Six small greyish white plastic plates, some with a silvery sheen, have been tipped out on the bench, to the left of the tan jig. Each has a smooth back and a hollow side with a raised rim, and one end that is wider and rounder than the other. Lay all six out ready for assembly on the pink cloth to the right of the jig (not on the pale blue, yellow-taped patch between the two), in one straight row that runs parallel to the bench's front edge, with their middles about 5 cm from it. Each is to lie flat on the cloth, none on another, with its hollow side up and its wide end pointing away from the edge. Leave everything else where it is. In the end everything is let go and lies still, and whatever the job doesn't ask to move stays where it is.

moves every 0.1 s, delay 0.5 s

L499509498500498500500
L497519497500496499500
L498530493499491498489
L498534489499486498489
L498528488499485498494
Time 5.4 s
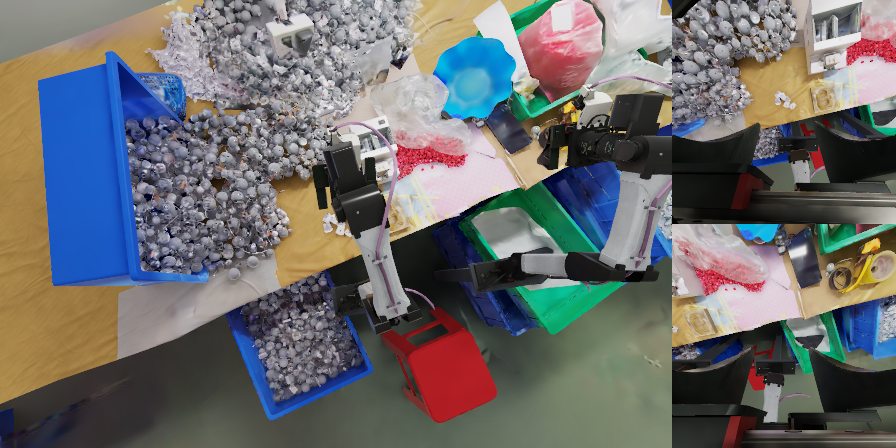C581 R638701326491589544598501517087 L502700302491587549599502514087

L499528488499483498488
L500531489500482498489
L501533488499482497494
L502535487499481497489
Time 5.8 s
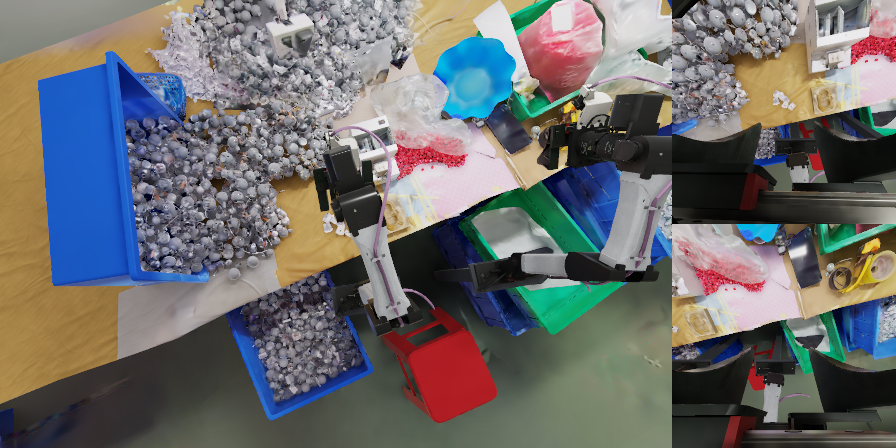C581 R638701326491589544598501517087 L502711301491589546598499521076

L503536489499480497489
L504534489499481498493
L505534490499481498491
L505535490499480498492
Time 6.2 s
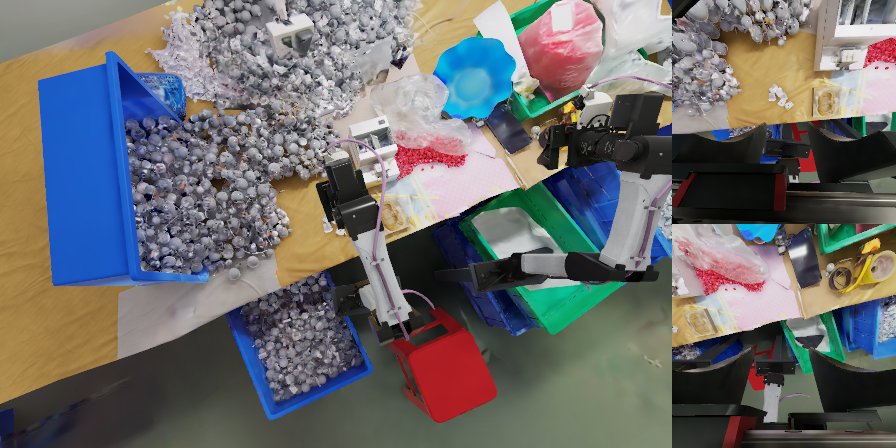C581 R638701326491589544598501517087 L502721297487590542593497536065

L504534490499481498500
L504535490499480498500
L504536491499480498500
L504535492499481498500
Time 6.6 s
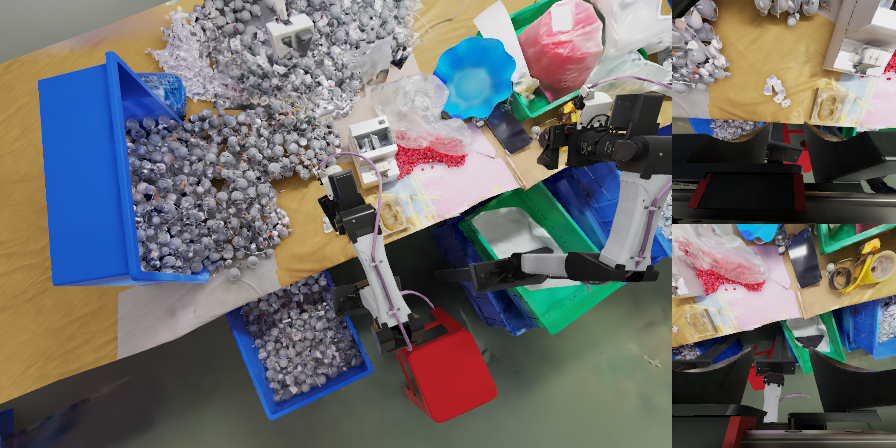C581 R638701326491589544598501517087 L504734294483592536585495552051

L502533494499483498500
L501528496500486499500
L500525497499488500500
L500522497499490500500
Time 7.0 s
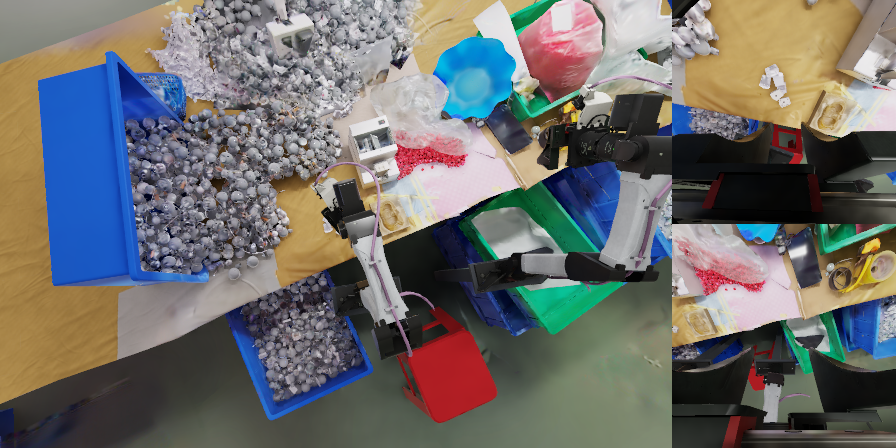C581 R638701326491589544598501517087 L507749290480594529572494569046

L500518497499493500500
L499514498499495501500
L499512499
L498511500
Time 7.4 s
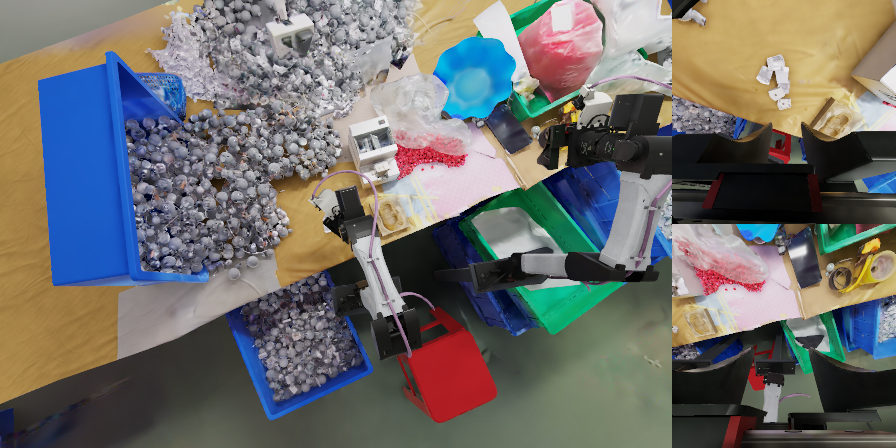C581 R638701326491589544598501517087 L508759288478594525561493579046

L499511499
L499510499
L499510499
L499508499
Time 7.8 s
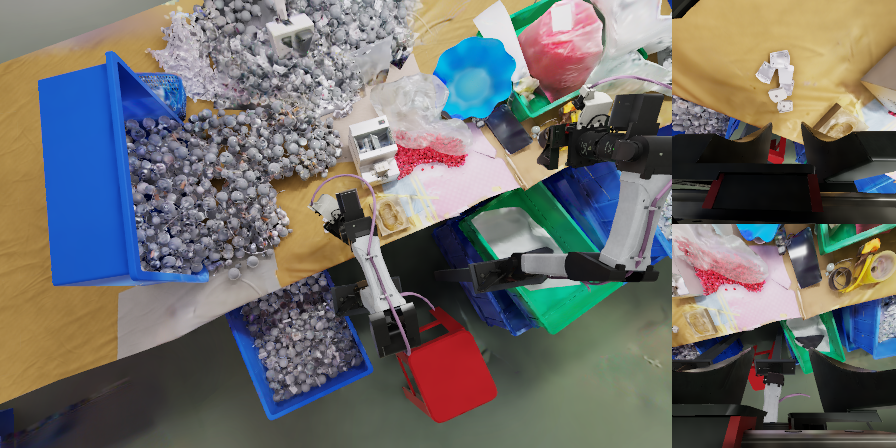C581 R638701326491589544598501517087 L508763288478595524557493582046

L499505499
L499503499
L498502500
L498502500
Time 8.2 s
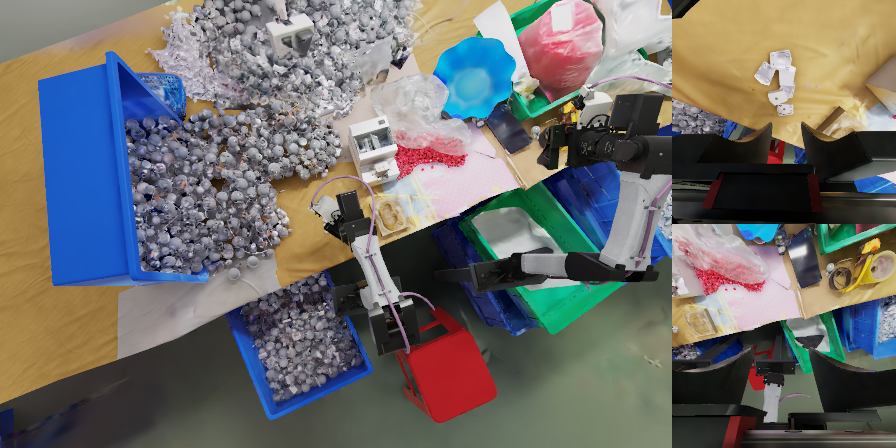C581 R638701326491589544598501517087 L508766288478595524557493582046

L499502500
L499502499
hold
hold
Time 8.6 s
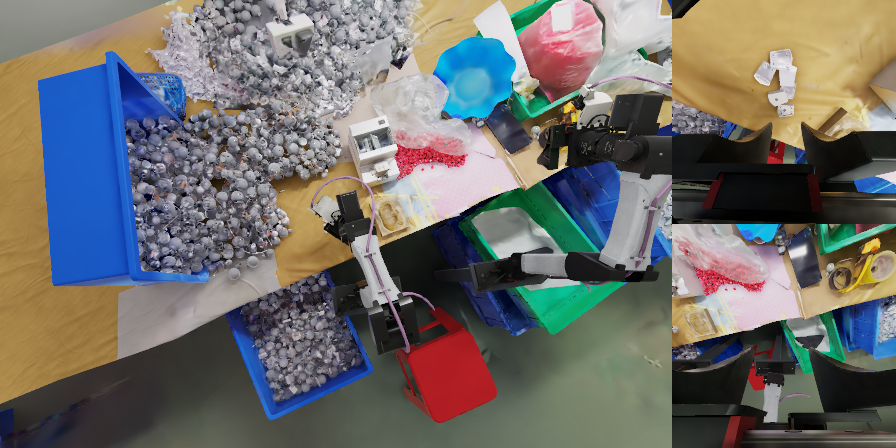C581 R638701326491589544598501517087 L508766288478595523557493582046

hold
hold
hold
L500501501
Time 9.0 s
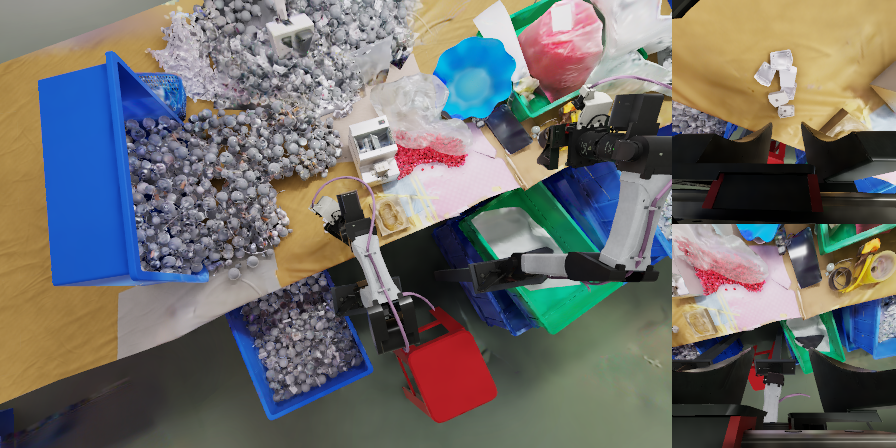C581 R638701326491589544598501517087 L508767287476594523557494582046

L500502501
L501510501496500499500
L501515502494500498500
L501513501495500498500
L500510502497500499500
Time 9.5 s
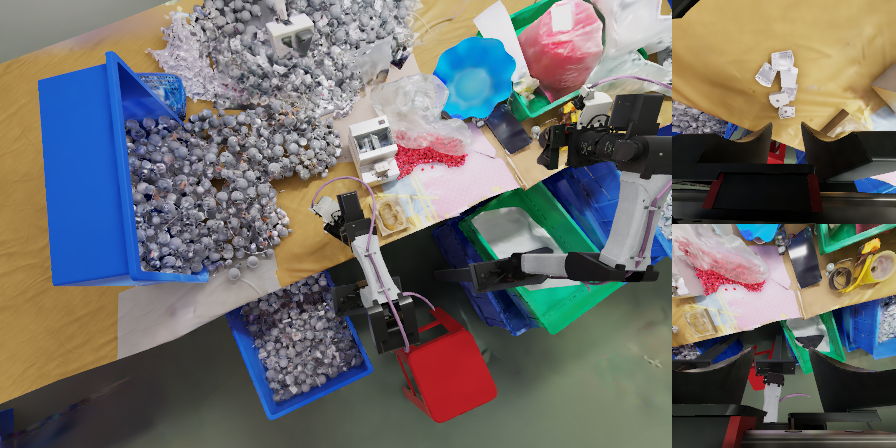C581 R638701326491589544598501517087 L507767288476594523557494582046

L500508503498500499500
L500510501497500499500
L500509501497500499500
L500506501
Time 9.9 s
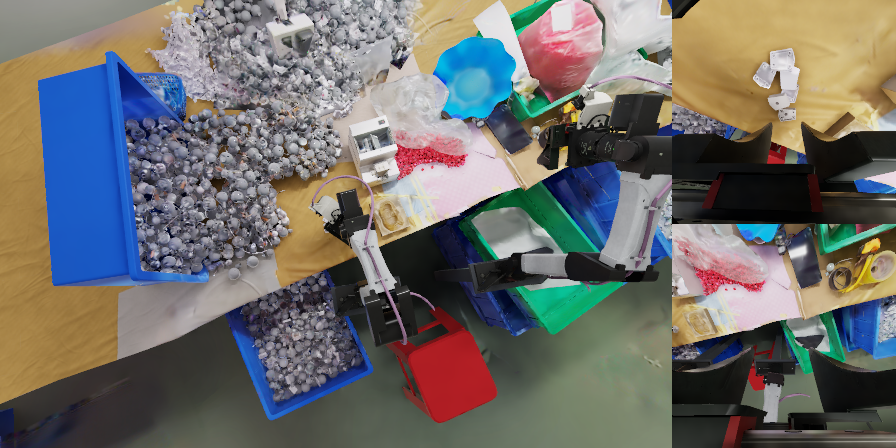C581 R638701326491589544598501517087 L508771287478596517557499582046

L500506500498500499500
L500506501498500499500
L500508500
L500505501
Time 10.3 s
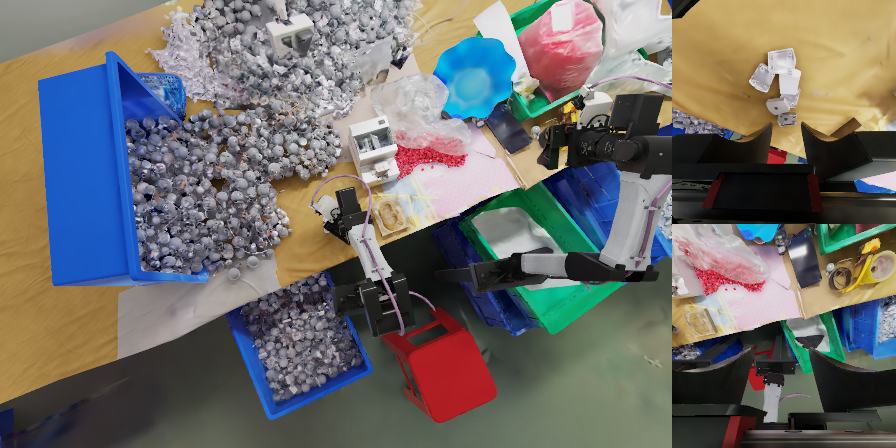C581 R638701326491589544598501517087 L507774288478596515557500582046

hold
hold
hold
hold
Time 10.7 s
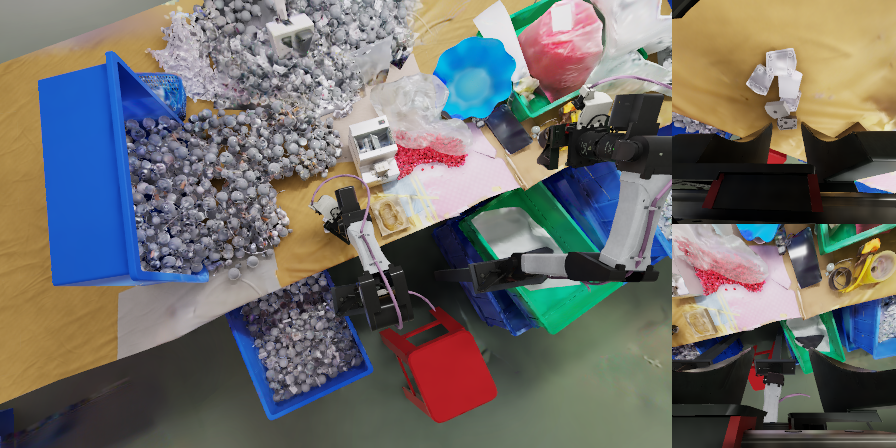C581 R638701326491589544598501517087 L507777288479597512557502582046

L501500500499500499475
L501500500499500499475
L500499500500500500486
L500499500500500500491
L500499500499500500491
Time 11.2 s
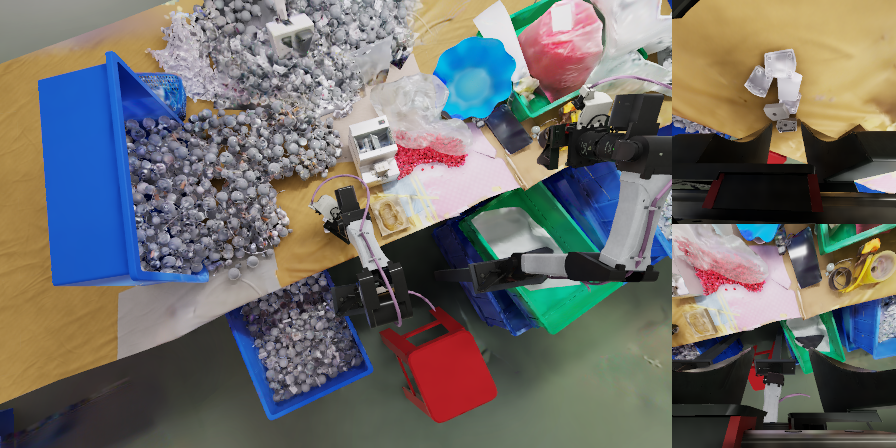C581 R638701326491589544598501517087 L507777288479597512557502582046

L500499500500500500491
hold
hold
hold
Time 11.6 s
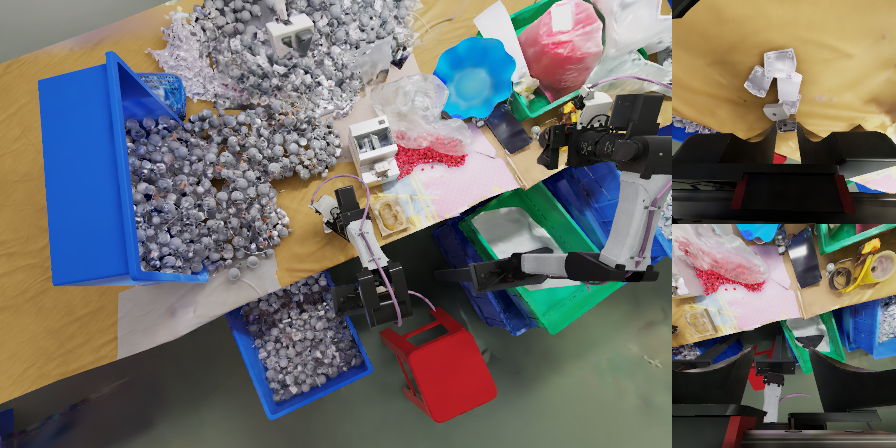C581 R638701326491589544598501517087 L508777288479597512557502582031

hold
L500495500
L500490500502500501490
L499484502506500501490
L499478506509500502490
L502474507507502502490
L506473506504504501490
L514473512504511501490
L519471519506517501490
L525475520506522501490
L528478520505525501490
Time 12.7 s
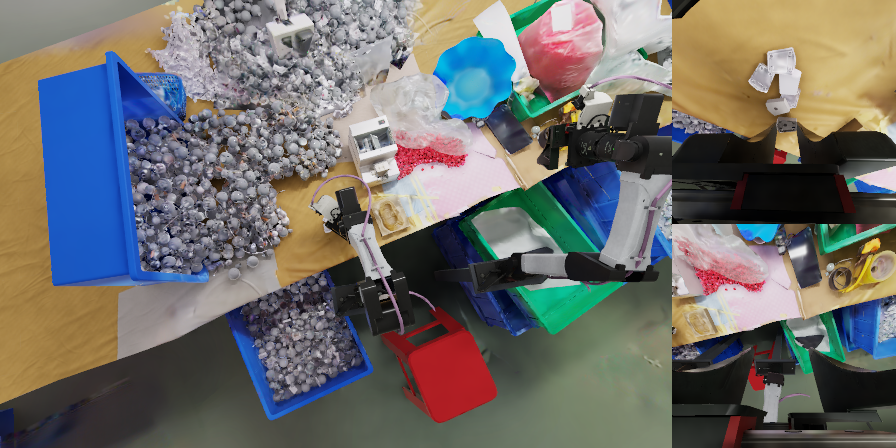C581 R638701326491589544598501517087 L509772286479597514558501582031

L531481518504526500490
L532482518504527500490
L534484518503527499490
L535487517502528499490
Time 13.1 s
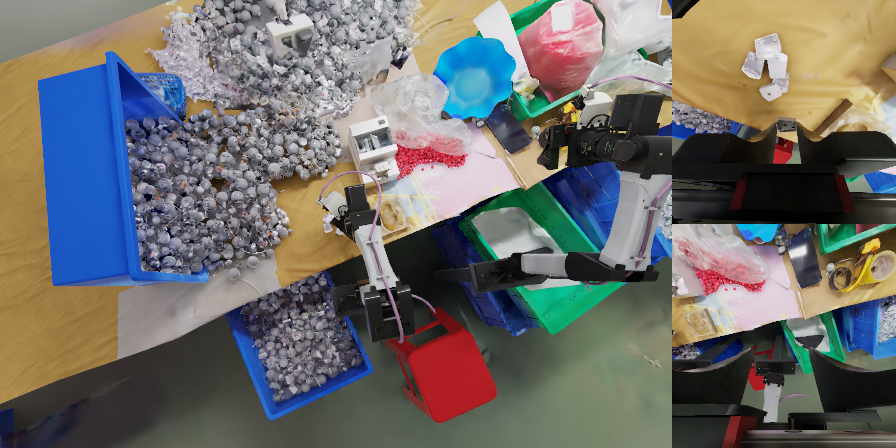C581 R638701326491589544598501517087 L514767289480597517569501573031

L536489516501528499490
L536490515501528499490
L537490516502528499490
L537490515502528499490
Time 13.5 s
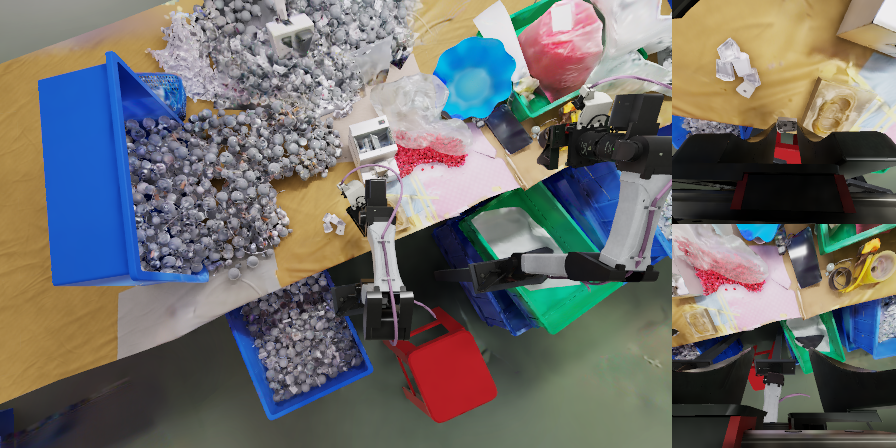C581 R638701326491589544598501517087 L525762294486596524588501548031

L538491515501528498490
L538491516502528498490
L539492516502529498490
L540493516502529498490
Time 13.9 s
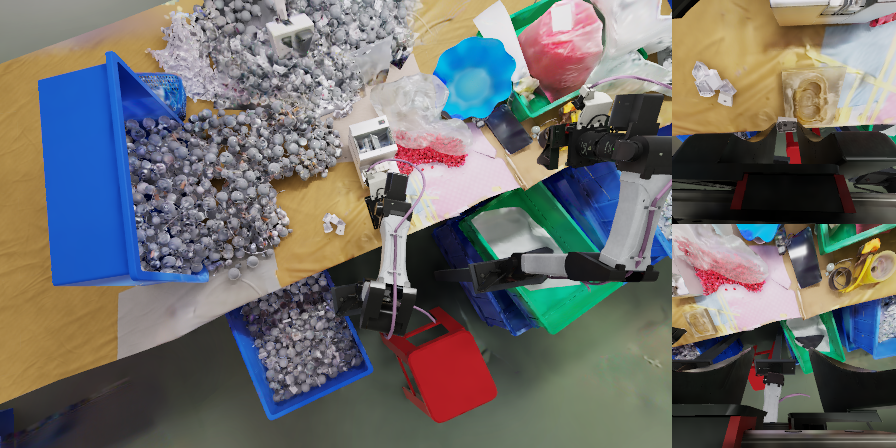C581 R638701326491589544598501517087 L534761297491596526597502525031

L540493517502529498490
L540494516502529497490
L541494516502530497490
L542495516502530497490
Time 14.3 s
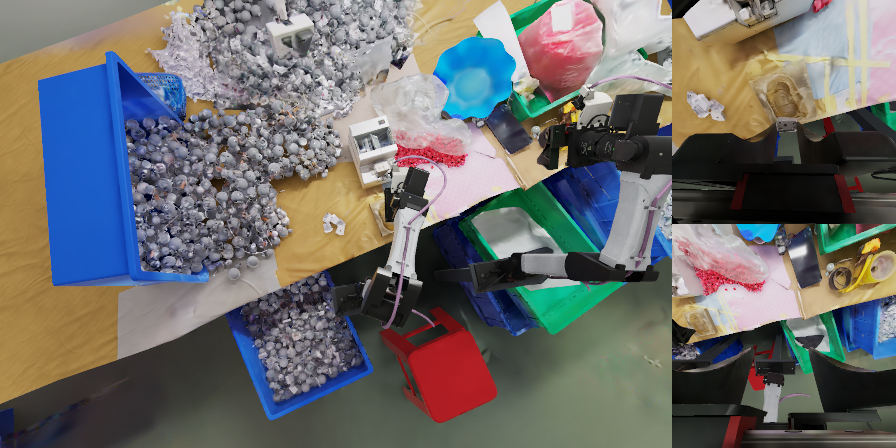C581 R638701326491589544598501517087 L545760300498596527600503497031

L542496515502530497490
L542497515501530497490
L542498514501530497490
L542498514501530497490
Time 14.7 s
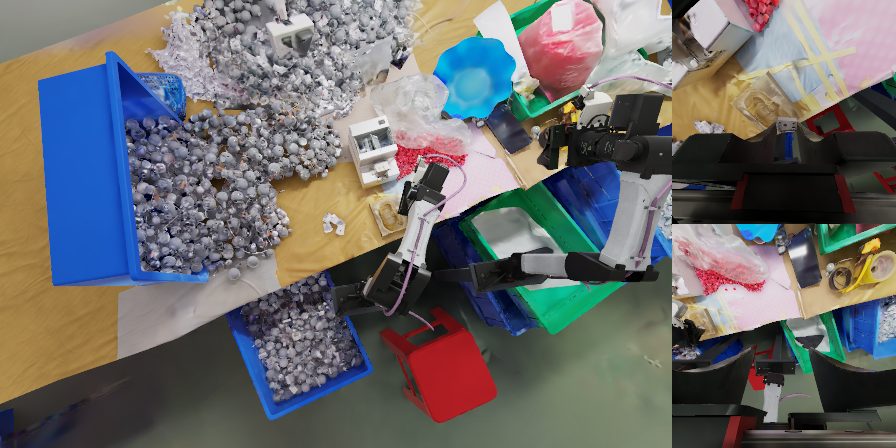C581 R638701326491589544598501517087 L556760304505597525595503469031

L540501511501531497490
L540502511501531497490
L539505510500531497490
L537507510500530497490
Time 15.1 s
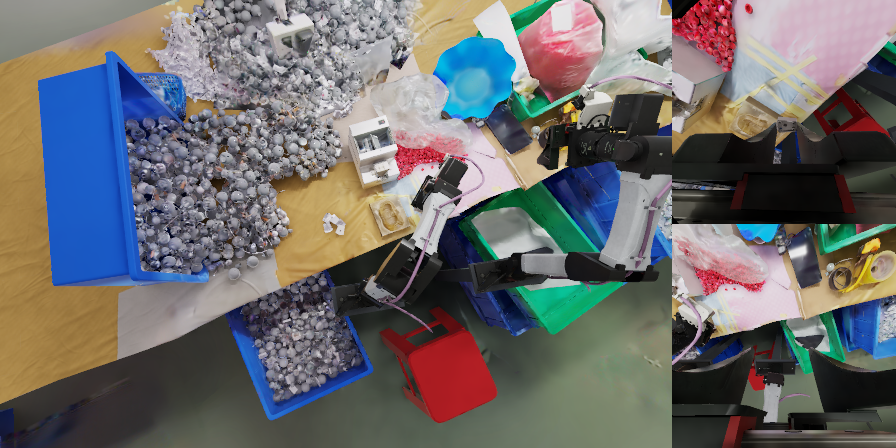C581 R638701326491589544598501517087 L568761308512597522583503444031

L528504506500523497490
L521507504500518497490
L518508504500514497490
L517510505500513496490
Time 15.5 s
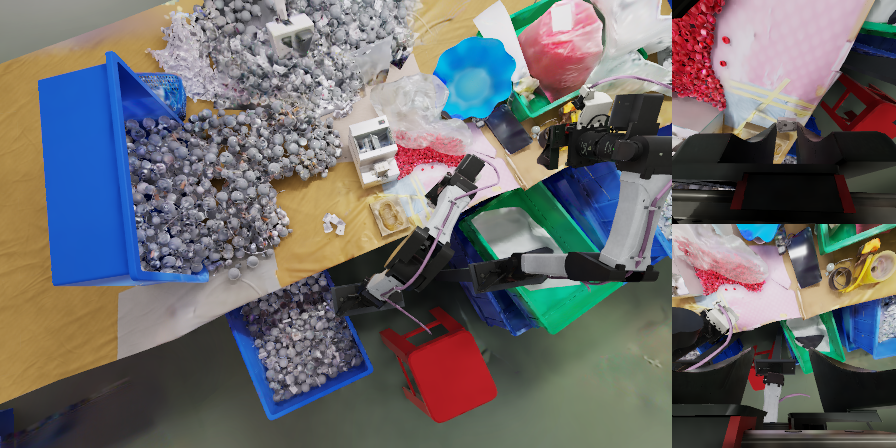C581 R638701326491589544598501517087 L580764313518597517560502420031

L517509505500511496490
L515504504501509496490
L514502503501507496490
L512502504501505495490
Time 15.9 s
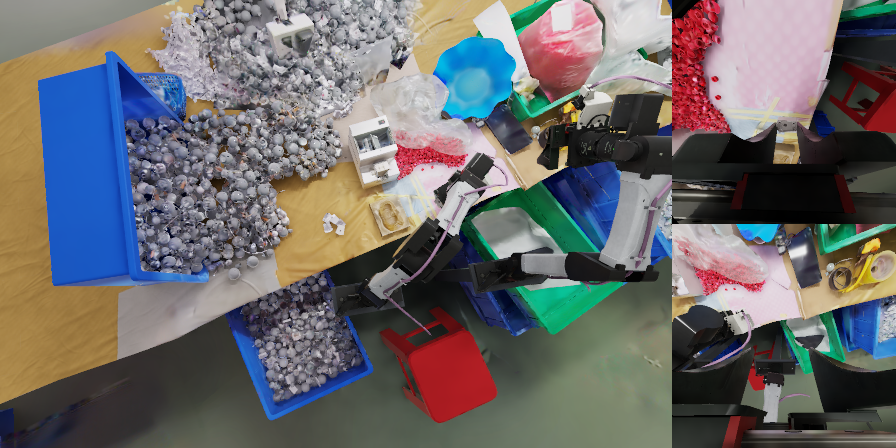C581 R638701326491589544598501517087 L585768313520597512547502412031

L511505503500504496490
L509508501499503496490
L507509500499503497490
L506507499499503497490
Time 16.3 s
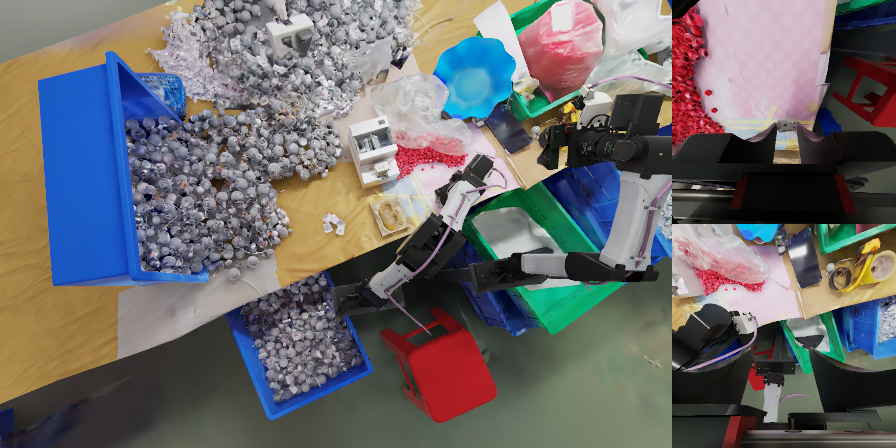C581 R638701326491589544598501517087 L586771314520597511541502409031

L505506497498503498490
L504506496498502498490
L504506496498502498490
L504505496498502498490
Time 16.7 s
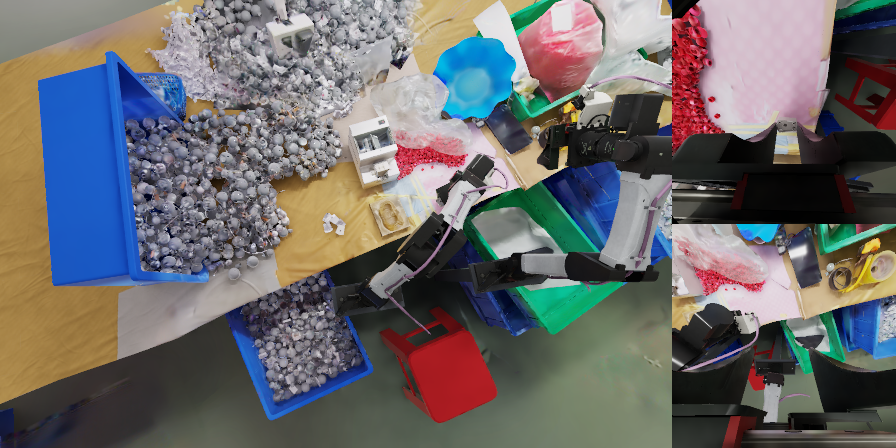C581 R638701326491589544598501517087 L588772315522597513541503409031

L504505496498502498490
L503504496498502498490
L502503497
L502501498
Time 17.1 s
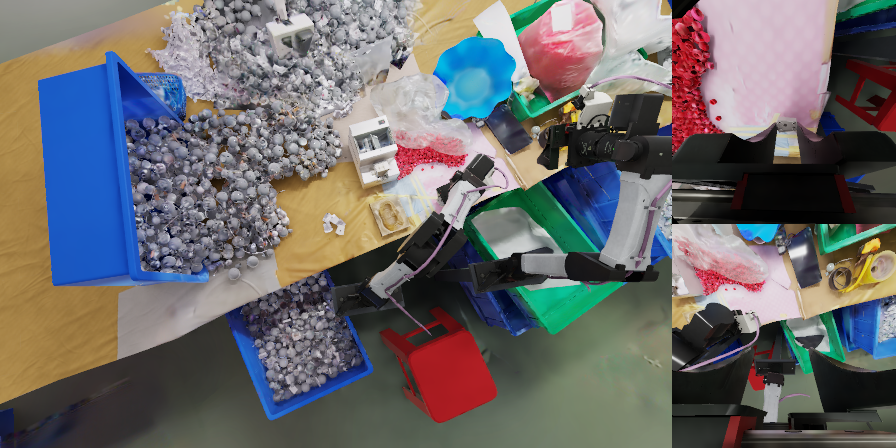C581 R638701326491589544598501517087 L588772315523597513540503409031

hold
hold
hold
hold
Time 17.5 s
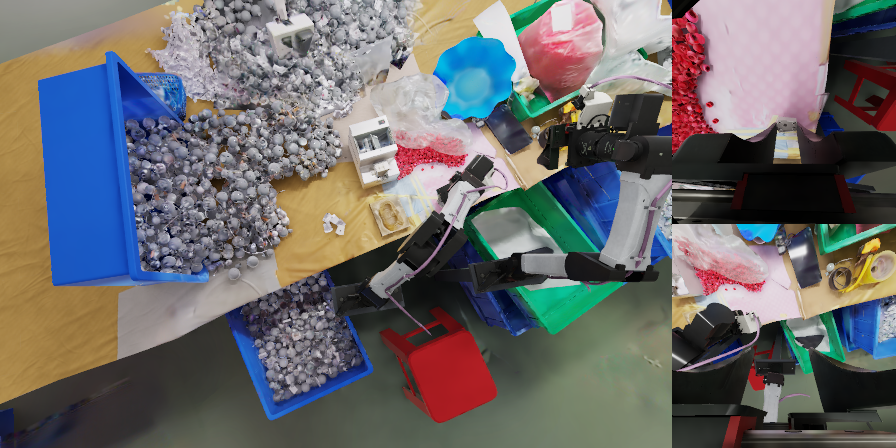C581 R638701326491589544598501517087 L588774315524596511539501408031

L501502500500500501490
L502504500501500502490
L502507500
L501507502
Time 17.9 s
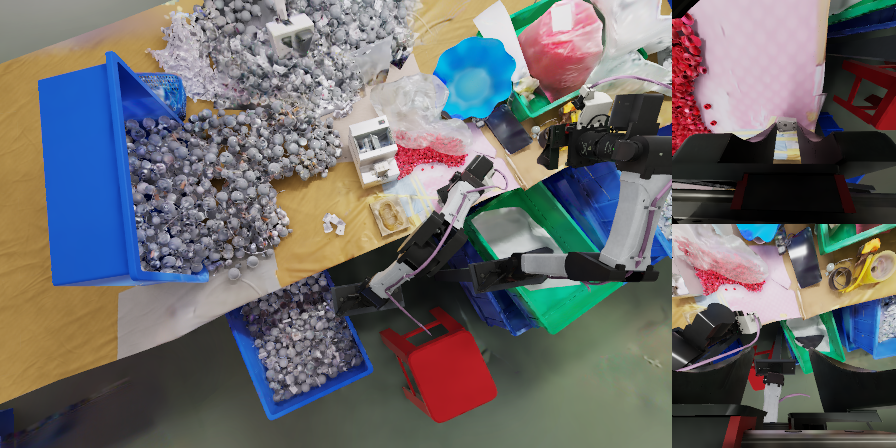C581 R638701326491589544598501517087 L589774314525596511539500408031

L498505502
L496503502
L496501502
L497500502
L497500502
L497500502
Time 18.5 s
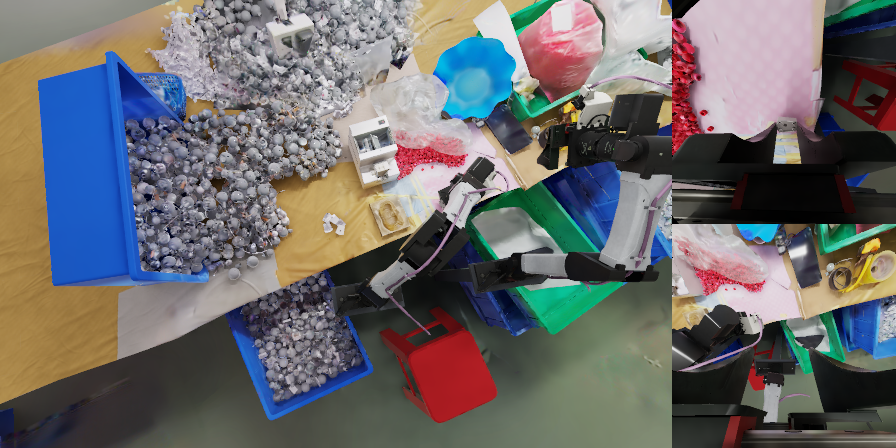C581 R638701326491589544598501517087 L590776314525596510537500407031

L497499502
L498499502
L499499501
hold
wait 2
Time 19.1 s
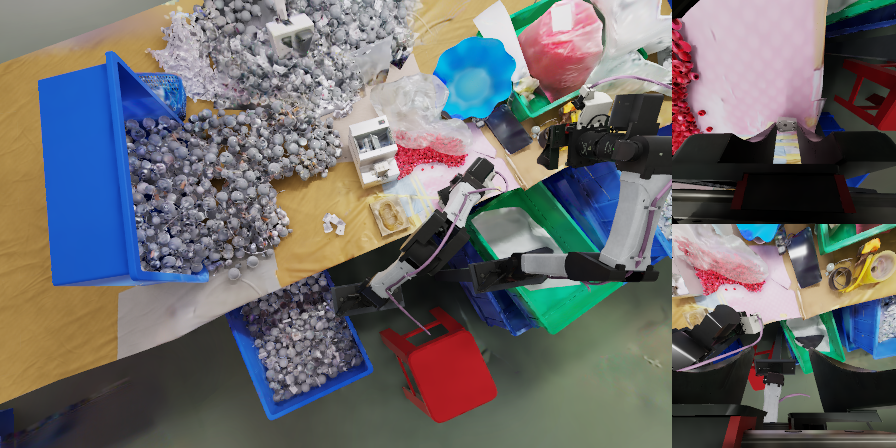C581 R638701326491589544598501517087 L590776314524597511538501407031

L500499500499500500524
L500499500499500500524
L500499501499500500516
hold
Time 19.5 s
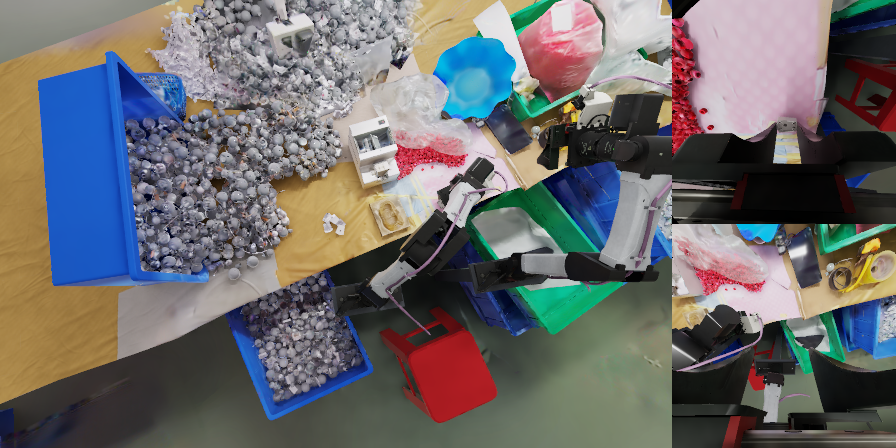C581 R638701326491589544598501517087 L589776314523597512539502408031

L501499502
L502498502
L503497503
L502497503
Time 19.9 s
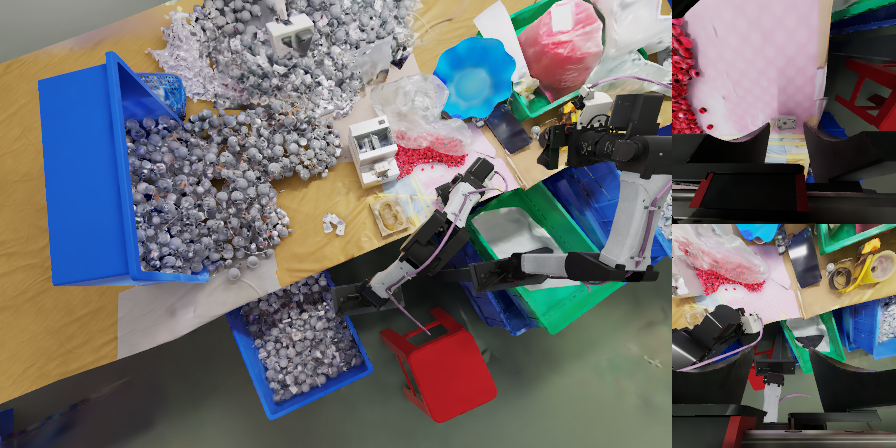C581 R638701326491589544598501517087 L589776314523597511539502408054

L502494502501500499500
L501491500501500498500
L501485500502500498500
L501478500503500497500
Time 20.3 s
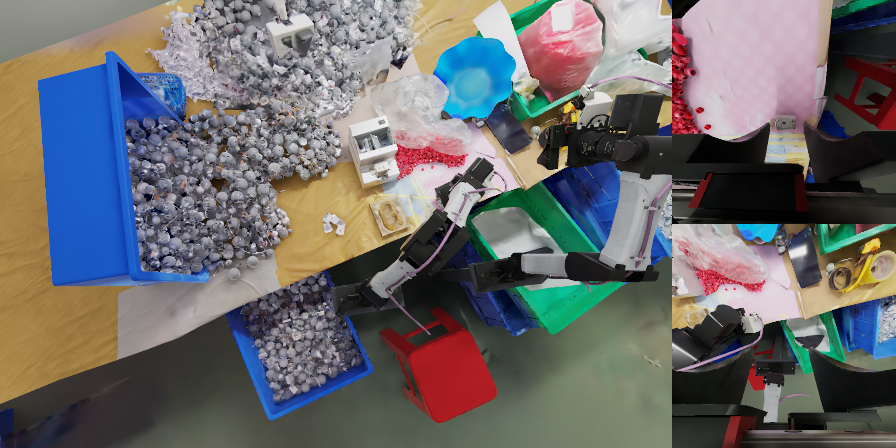C581 R638701326491589544598501517087 L589777314522597510539501408054

L497470501504500496500
L494463503504499495500
L482462502503497495494
L471465502502495495494
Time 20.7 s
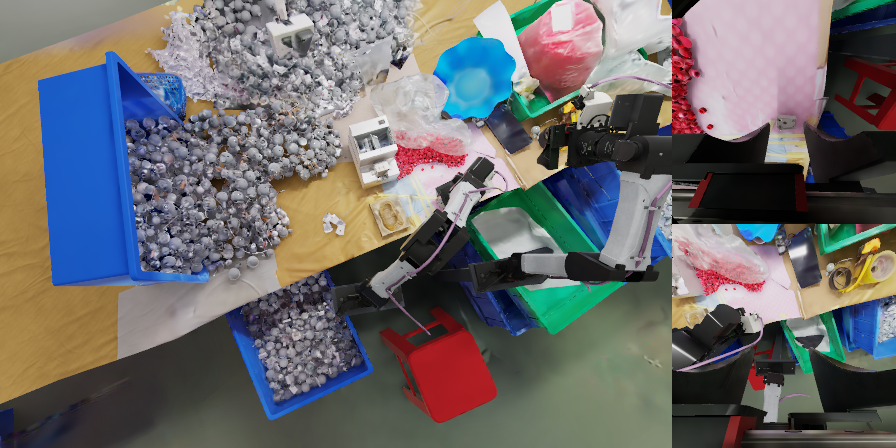C581 R638701326491589544598501517087 L589776314522597510539501408054

L464470502501495495500
L459478496499495496500
L457485492498496496500
L455487491497496496500
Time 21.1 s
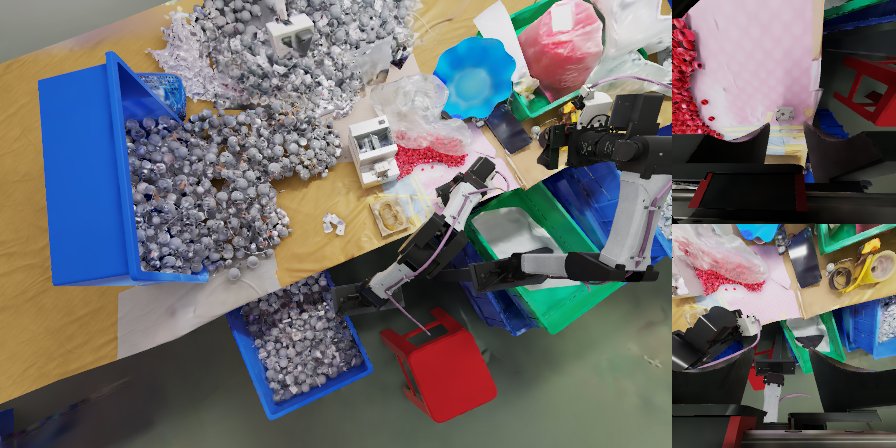C581 R638701326491589544598501517087 L587770312522597510539501408051

L467489492498498497500
L468490492499498496494
L465492490498498496494
L457491489497496496500
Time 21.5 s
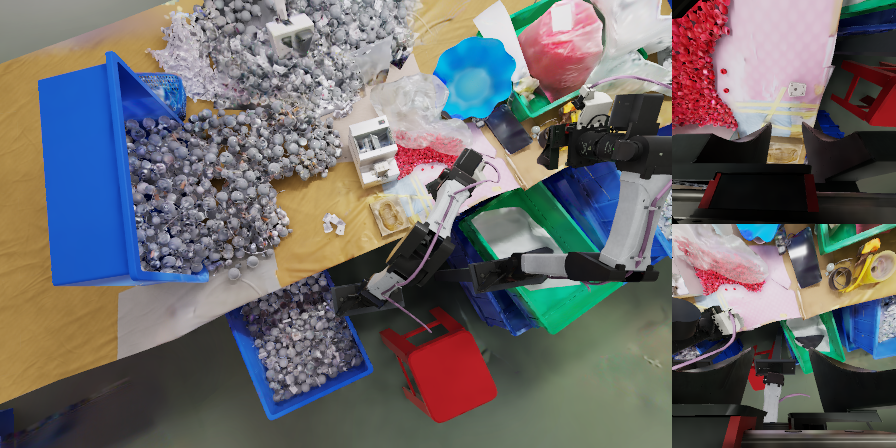C581 R638701326491589544598501517087 L573762314525596512549498413048

L468492493499498497500
L469493492499499496500
L466494490498498496500
L458494489498497496500
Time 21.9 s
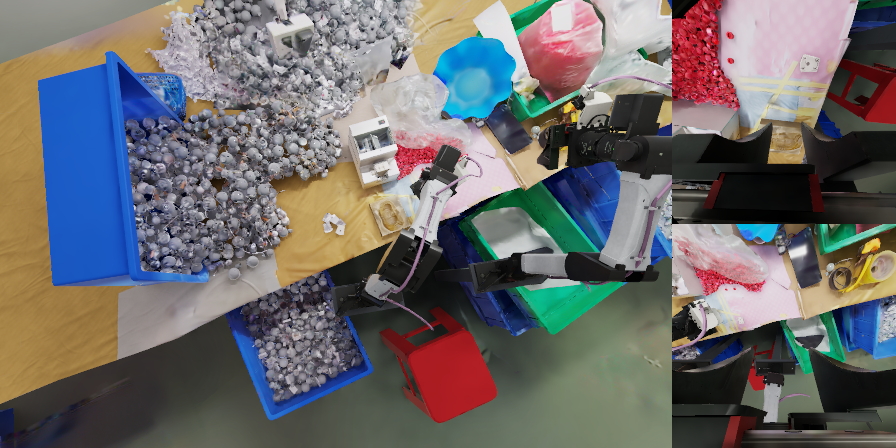C581 R638701326491589544598501517087 L563760313526596511553495415043

L469494492500498497500
L470495491500499496494
L467496490499499496494
L459496489498497496500
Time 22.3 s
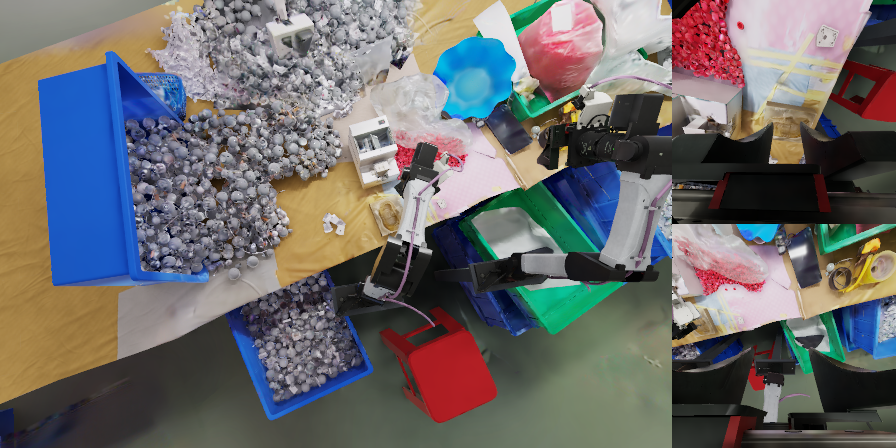C581 R638701326491589544598501517087 L551758312528596509559491419043

L470496491500499497500
L471496492501499496500
L468495492500499496500
L461495492500497496500
